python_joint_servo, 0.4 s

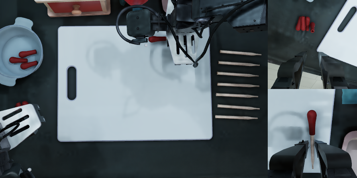R joints -5 9 29 -2 47 -4, 34 -114 32, 1 7 -100, 100 1 1, 5. L joints -33 -8 34 1 55 31, -162 203 102, -8 -12 -99, 43 -90 7, 24. Camera -129 -5 714, 7 -2 -100, -2 -100 2
right.servo_j([-0.094, 0.150, 0.498, -0.027, 0.826, -0.078])
right.gripper.move(0.005)
left.servo_j([-0.575, -0.134, 0.594, 0.016, 0.952, 0.538])
left.gripper.move(0.024)

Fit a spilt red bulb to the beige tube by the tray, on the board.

right.servo_j([-0.089, 0.192, 0.475, -0.019, 0.826, -0.071])
right.gripper.move(0.000)
left.servo_j([-0.627, 0.121, 0.421, -0.004, 1.032, 0.466])
left.gripper.move(0.025)
